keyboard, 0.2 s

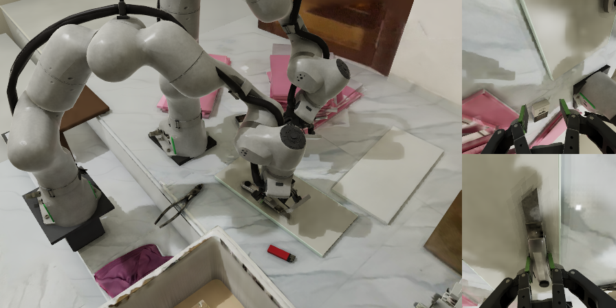R 104 938 766, -14 96 25, -72 8 -69, 30. L 156 881 1015, -50 85 18, -78 -36 -51, 60. Camera 970, 0 70 71, 100 0 0

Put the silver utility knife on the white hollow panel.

R> a1 x30 L> a17 w21 i5 e3 l2 z7
